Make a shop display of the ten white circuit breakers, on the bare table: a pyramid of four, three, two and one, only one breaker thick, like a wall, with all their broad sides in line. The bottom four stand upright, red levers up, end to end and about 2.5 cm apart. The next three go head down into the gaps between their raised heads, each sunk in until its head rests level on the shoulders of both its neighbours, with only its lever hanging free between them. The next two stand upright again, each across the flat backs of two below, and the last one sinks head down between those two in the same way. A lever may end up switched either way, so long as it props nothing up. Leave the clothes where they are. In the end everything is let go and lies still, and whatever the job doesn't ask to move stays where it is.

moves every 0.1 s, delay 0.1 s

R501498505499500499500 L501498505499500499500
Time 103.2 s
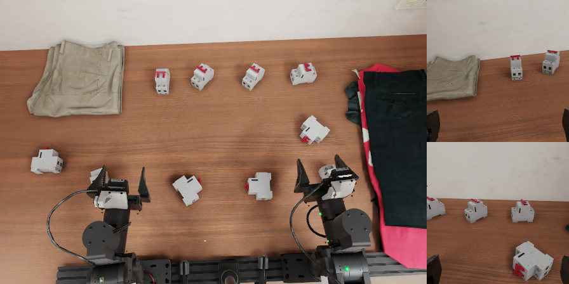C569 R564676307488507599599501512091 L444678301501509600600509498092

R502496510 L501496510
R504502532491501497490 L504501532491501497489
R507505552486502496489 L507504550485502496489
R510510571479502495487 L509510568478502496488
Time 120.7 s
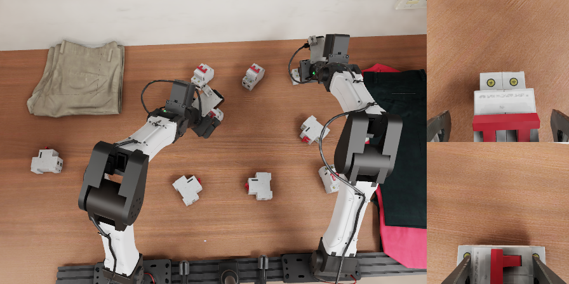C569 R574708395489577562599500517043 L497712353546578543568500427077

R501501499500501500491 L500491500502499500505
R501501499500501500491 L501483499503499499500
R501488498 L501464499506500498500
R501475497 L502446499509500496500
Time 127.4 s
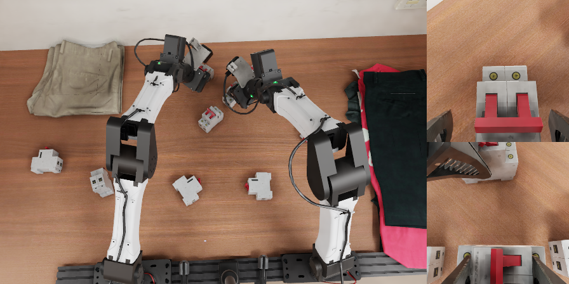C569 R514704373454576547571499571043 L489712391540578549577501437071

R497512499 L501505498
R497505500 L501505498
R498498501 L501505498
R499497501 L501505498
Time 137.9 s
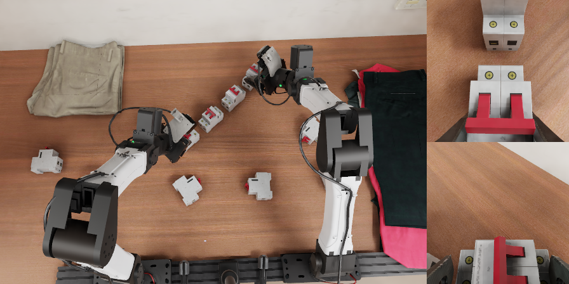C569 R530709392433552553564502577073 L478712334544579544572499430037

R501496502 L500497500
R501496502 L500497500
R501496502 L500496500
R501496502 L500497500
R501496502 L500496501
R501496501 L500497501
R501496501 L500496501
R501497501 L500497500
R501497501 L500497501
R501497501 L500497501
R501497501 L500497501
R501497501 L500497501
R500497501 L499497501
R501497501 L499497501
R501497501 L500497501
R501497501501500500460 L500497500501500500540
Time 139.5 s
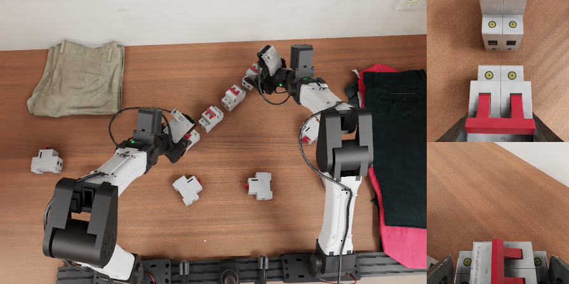C569 R530708392434552554564502577073 L478713334544578544572499430037

R501498501501500500460 L500497500501500500540
R501498500501500500481 L499497501501499500532
R500498500501499500490 L499498500501499501510
R500498500501499500490 L499499500501499501505
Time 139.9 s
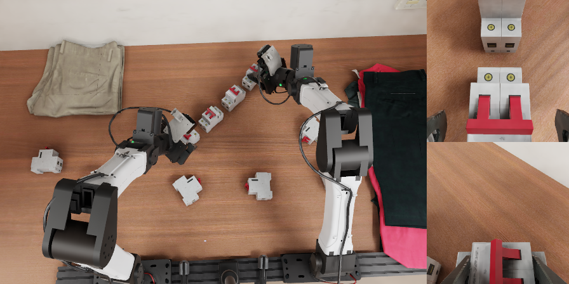C569 R530708393434552554564501577043 L479712334544578544571499430083

R500498500501499500490
R500498500 L498501500
L498501499
R500498500 L498501499
R500498500 L498501499
R500498500 L499492500502500500500
R500498500 L500483501504500499500
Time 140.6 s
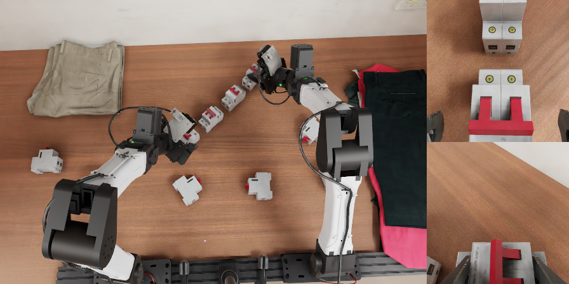C569 R530708393434552554564501577043 L479711334545577545572499430085

R500484499 L502466501508501498500
R500469499 L504455499510502496500
R500454499502500500490 L495456497509498498500
R499439500504500501490 L486463496507494499500
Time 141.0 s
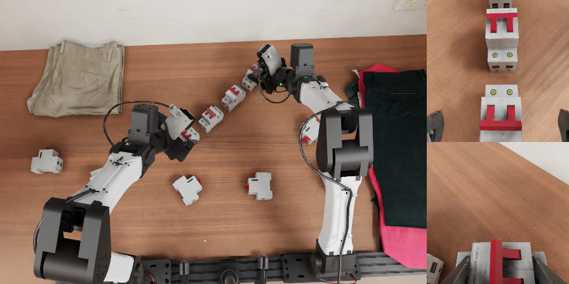C569 R530708392434554552563503577043 L479699334547571552571504430085

R495437499507501501490 L465481483495484502500
R492437499511501501490 L445495471484474504500
R481431493513502501490 L429498467479465505500
R472429485513503501490 L423492469480460506500
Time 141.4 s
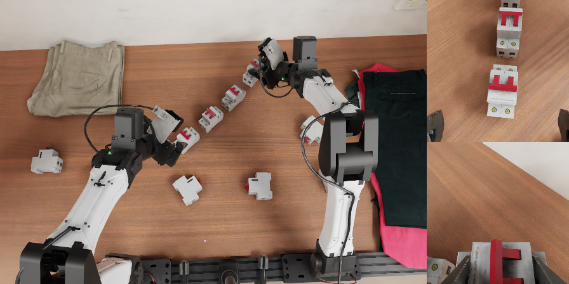C569 R529698392434553554563501577043 L470692326539576552580499441085

R461425474513504502490 L419492468480456506493
R457420469513506503490 L417490469481454507493
R456422464512508505490 L416491470480452508491
R459426462511509506490 L416495468478451508494
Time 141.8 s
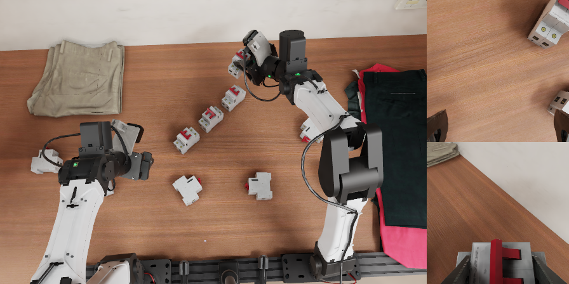C569 R515678385433543561563490577043 L446692310516591539598491482078

R463439459507510507490 L424499472480456508495
R466450457505511508490 L433504476482461507500
R469463455502511509490 L455516485488474506500
R471471453500511509490 L471524493492485505500
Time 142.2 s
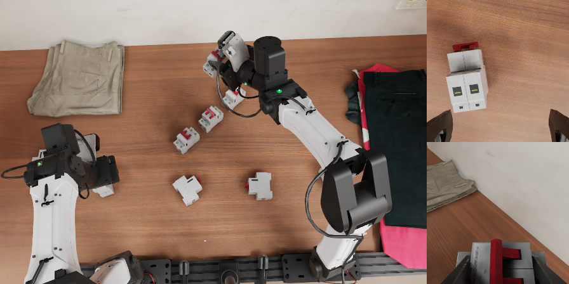C569 R498661371433533566566486574043 L425693299499598521596495528072

R475482450497510508490 L484523497495493504500
R477488448496510508490 L491523492493496502500
R479498446494510506490 L492515493494497502500
R480505445493510506490 L492510494495497503500
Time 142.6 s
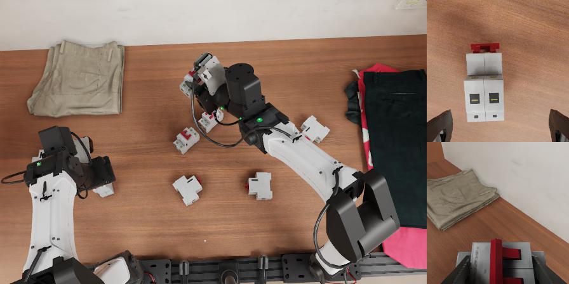C569 R485660353432533566568492573043 L422697299496598519594497535072

R483517442492509503490 L492509494495498503500
R485526441491509502490 L492509494495498503500
R488541440490509498490 L492508495495498502500
R490552441490508495490 L492508495495498502500
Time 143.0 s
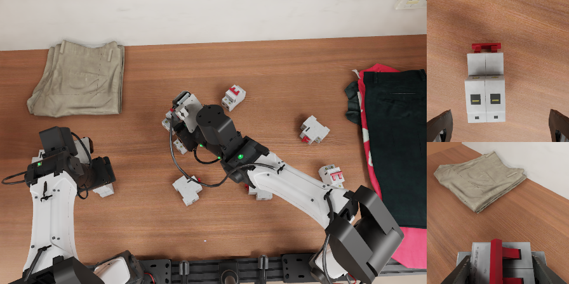C569 R474671331433541562568499573043 L422698299496598519594497535072

R495550448492508494490 L493508495495498502500
R498545457494508494490 L493507495495498502500
R501538474496508495490 L493507495495498502500
R504535485497508495490 L493507495495498502500
